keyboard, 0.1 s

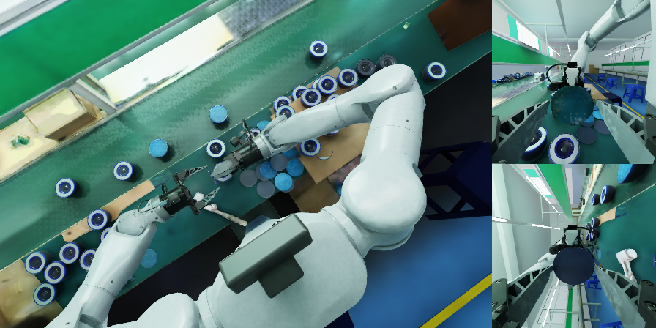R -99 741 90, -84 1 -54, 1 100 0, 65. L -111 741 81, 84 1 55, 55 -1 -84, 73. Camera 908, -1 99 17, 100 1 0

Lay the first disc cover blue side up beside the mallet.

R> x6 L> x15
